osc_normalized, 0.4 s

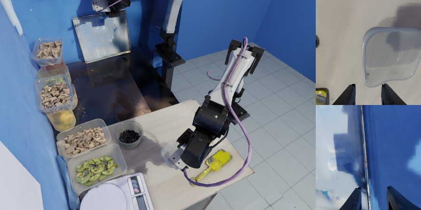R 301 -432 285, 20 -85 -48, -7 -50 86, 24. L 372 384 100, 5 -22 -97, 26 -94 23, 23. Camera 676 609 736, -40 -55 -74, -84 54 5

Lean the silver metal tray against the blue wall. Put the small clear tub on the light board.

[-0.001, -0.001, -0.002, -0.003, -0.005, 0.006, 0.47, 0.000, 0.000, 0.000, 0.000, 0.000, 0.000, 0.47]
